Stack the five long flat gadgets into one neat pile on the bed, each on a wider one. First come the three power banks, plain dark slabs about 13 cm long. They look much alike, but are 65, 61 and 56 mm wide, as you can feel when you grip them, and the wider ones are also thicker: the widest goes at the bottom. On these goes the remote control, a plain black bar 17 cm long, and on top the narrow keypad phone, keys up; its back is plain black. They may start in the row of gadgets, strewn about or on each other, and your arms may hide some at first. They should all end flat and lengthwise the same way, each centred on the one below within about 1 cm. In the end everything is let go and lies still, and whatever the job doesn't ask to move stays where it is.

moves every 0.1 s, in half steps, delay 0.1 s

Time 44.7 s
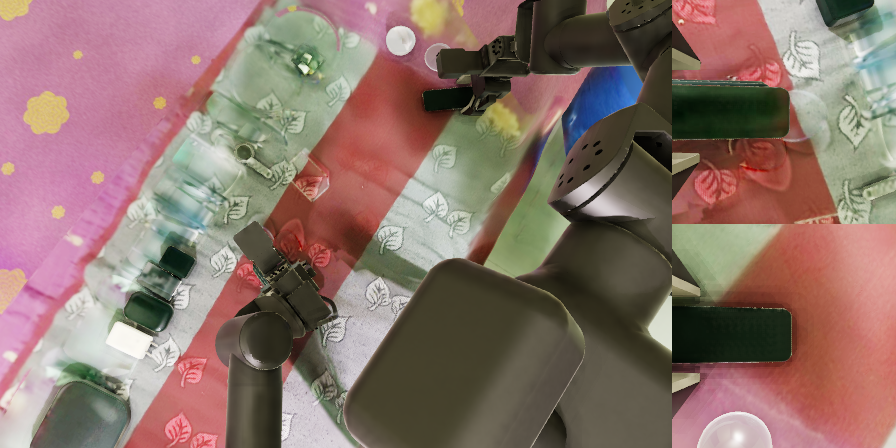C580 R562804373474597498491500600050e596676336 L473784279483597520580501560063e471710190

R498500501500500500487 L498484501
R500500500500500500487 L500486500
R500500500500500500487 L500486500
R500482500 L499488498
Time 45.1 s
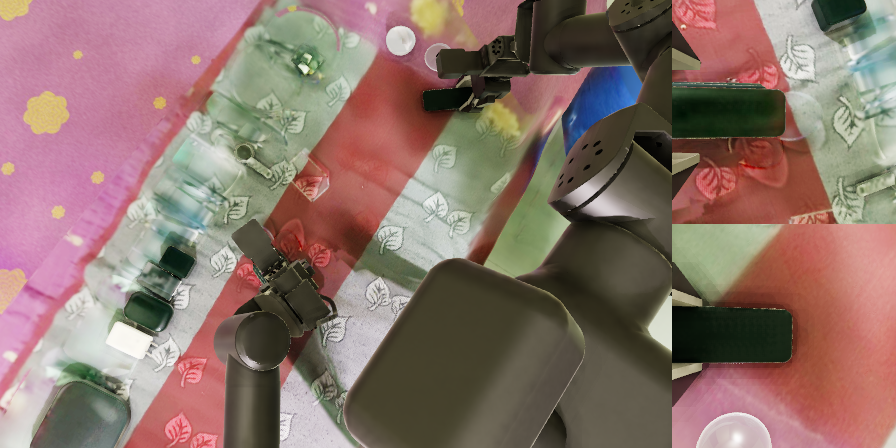C580 R562804373474597498490500600042e596675336 L473780280483597520580501560063e471710190

R500468500 L499490498
R502472503 L500492497
R500478500 L502496499e489496496
R500478500 L500498497e486494496
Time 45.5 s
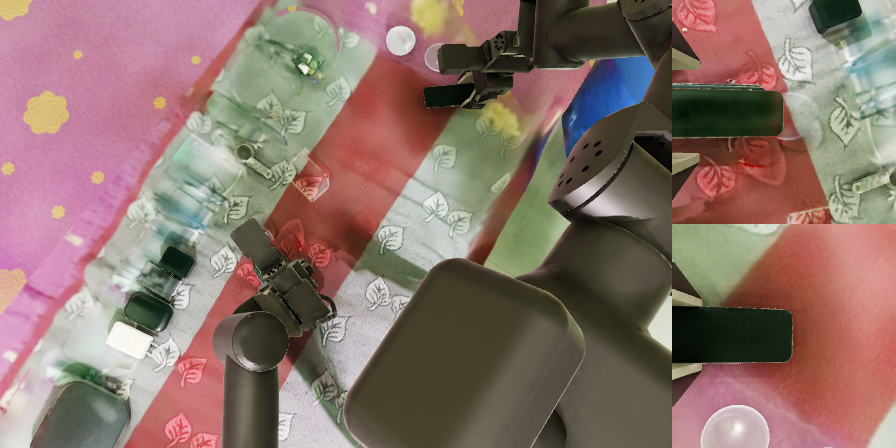C580 R562799373474597498490500600042e599671338 L473779280484597520580501560063e471709190

R501478502
R501482502 L500496500
R500484500
R500486503
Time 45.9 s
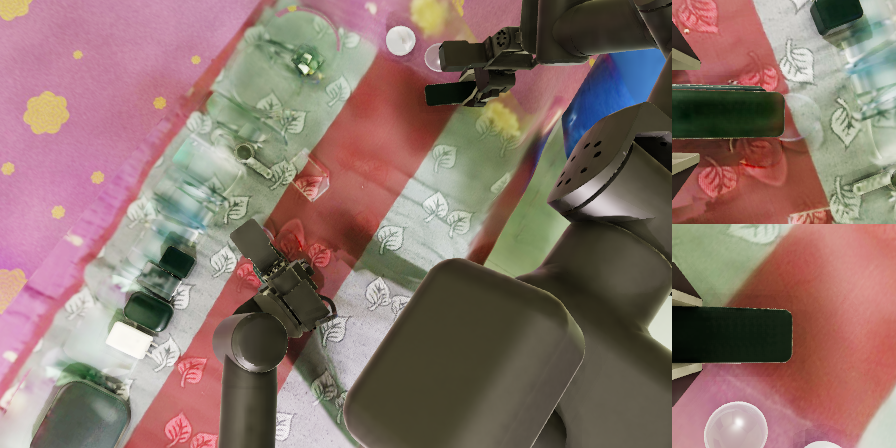C580 R562795373474597498490500600042e600667339 L473778279483597520580501560063e469709190

R500486503
R501486502 L500496500
R500490503
R501496502
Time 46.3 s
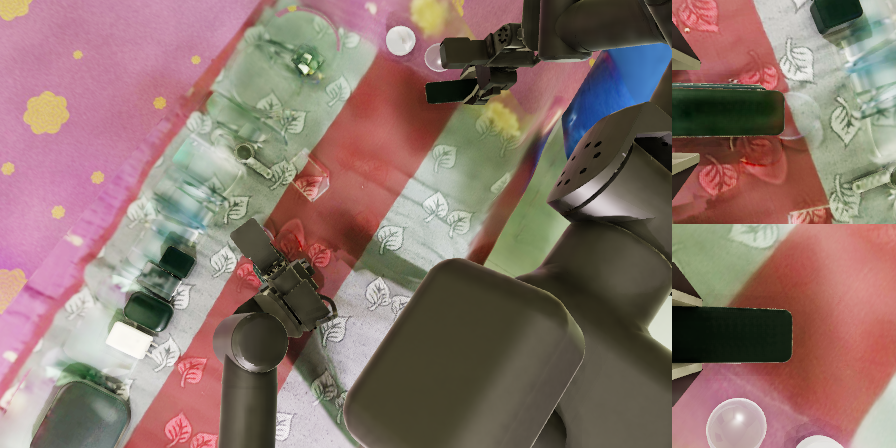C580 R562793373474597498490500600042e601665339 L473778279484597520580501560063e469709190

hold
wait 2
R500468503 L498488501502498496500
R500438503 L497476500505498493500
R499448506 L496482498
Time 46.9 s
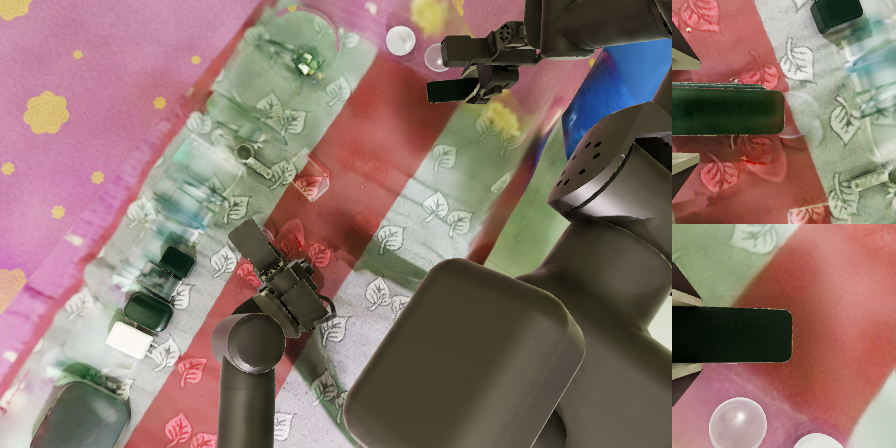C580 R563789373474597497491500600042e603661340 L473776280485597521579499561063e469709189

R493450495497500500490 L498490497507498492500
R489440486494502499490 L500490497510498487500
R489448496 L495492497507496489500
R477462480491504502490 L496494495508496488500
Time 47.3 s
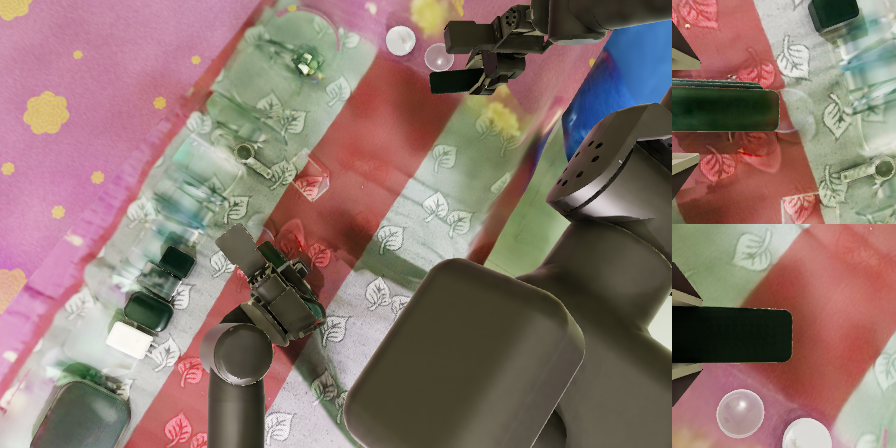C580 R562778372475597496492502600042e606651341 L472773279491596526578491561063e467708185

R464466462483508501490 L498492497513496484500
R451472455479510499490 L492494493513496482500
R447482453477510500490 L493492495513496482500
R443490448477510503490 L491492495515496483500
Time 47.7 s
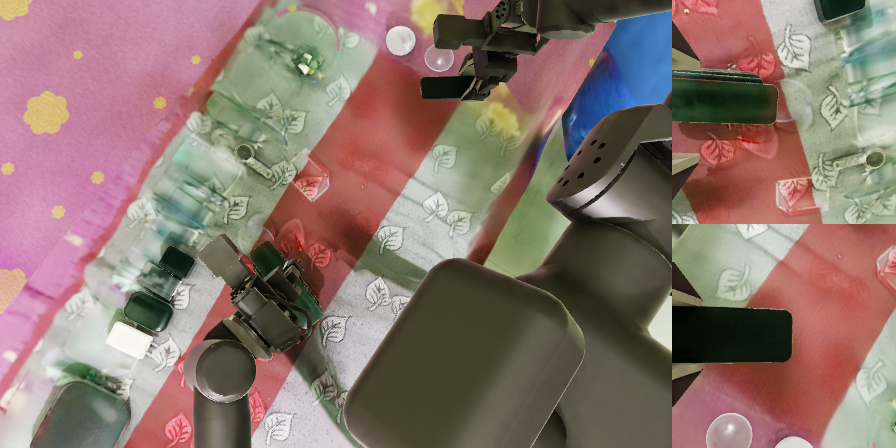C580 R555772364475596486498514599042e606648342 L471771279502594535575476562063e465706180

R446492448477510503490 L493494495515496483500
R446492448476510502490 L492494493513494482500
R444490450476510502490 L493494495513494482500
R443490448477510503490 L492494493513496484500
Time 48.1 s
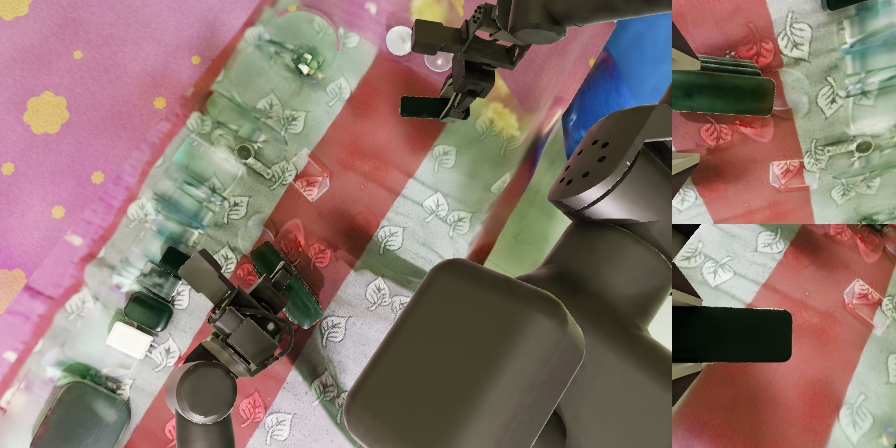C580 R546771354473592471506532595042e604651342 L470769279512588545569460560063e463704174

R444490450478512505490 L494496492513496484500
R446490448475512504490 L492496493515494483500
R449492449475510504490 L492498493515494483500
R447492450477510506490 L492498493513496484500
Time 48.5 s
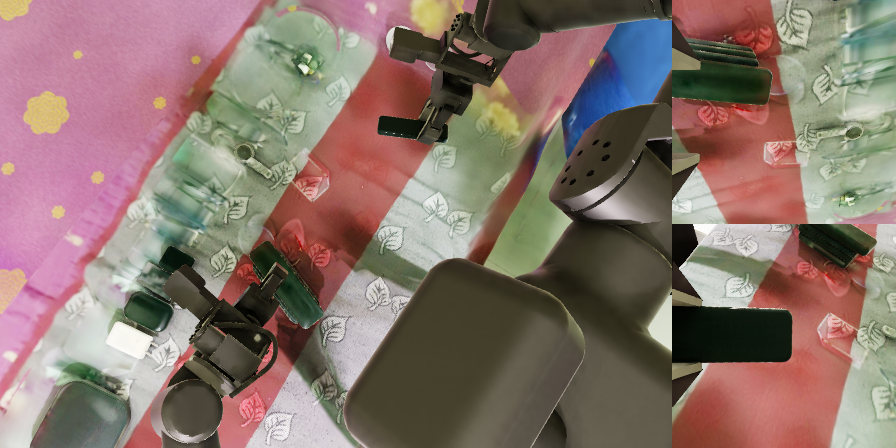C580 R535769342468585458513548587042e601656343 L468767279521580556562445556063e462703169

R447492450477510506490 L492498493513496484500
R447492450477512506490 L492496493515496483500
R449492449477512506490e490538490 L491498492515494483500
R450492450478510505490e491540489 L491498492513494484500
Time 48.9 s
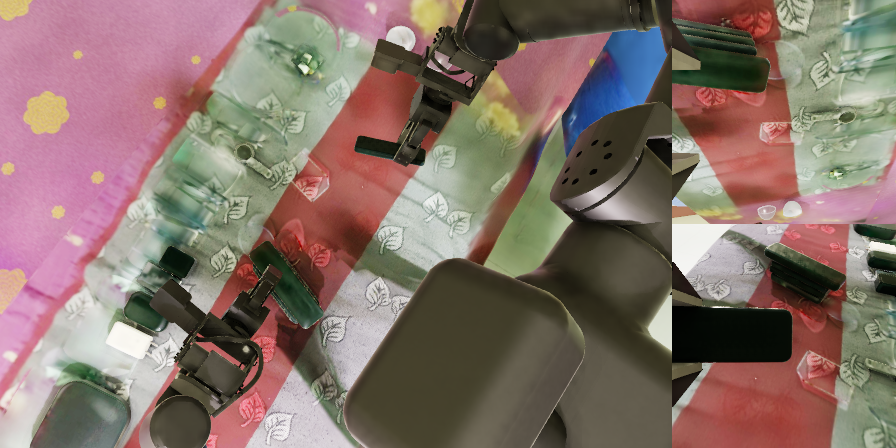C580 R524767332461575447518562576042e597662342 L467766278529570565553432550063e462701166

R450492447477512506490 L494500492513496484500
R452492449478512507490 L492498493515496483500
R454494449478512507490 L489500493515496483500
R452494449476512509490 L489500493513494484500
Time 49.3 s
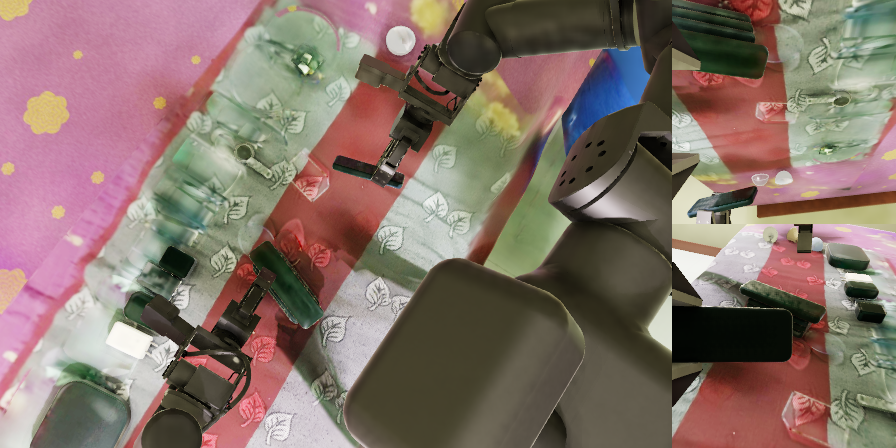C580 R515765321453564439521575563042e595670340 L466764278535558573543420543063e462700163

R449494449476512509490 L492500493514494486500
R449492449477512510490 L492498493516496485500
R450492447477510510490 L491500492513496484500
R452492446477510510490 L489500493514496486500
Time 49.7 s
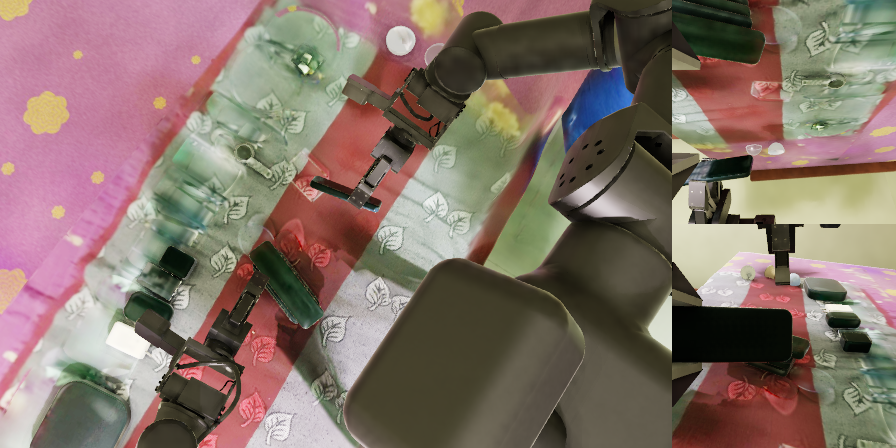C580 R504763311444550434520585548042e592677337 L464762277539545581532411534063e462700162

R450492447477512510490 L491496495516496485500
R452492449477512510490 L493498495516496485505
R452492449479512512490 L495498497516496485505
R450492447479512512490e487548462 L493498498514496486500
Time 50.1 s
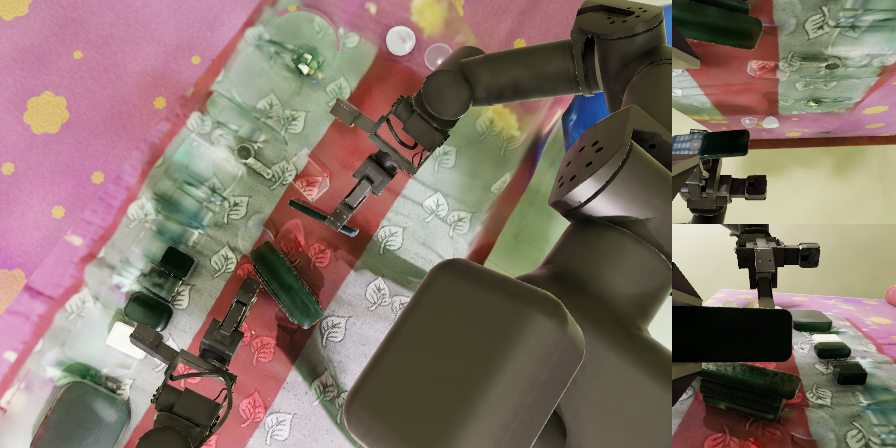C580 R494762300435535432517593532042e589684333 L462761276541530586521405523065e463700163

R450492447479512512490e486550457 L493498498514496486500
R450492447477512513490 L495496497517496486500e511512514
R454492452480512513490 L496498498516496488500e512512516
R471496470488508507490 L497500500508496491500
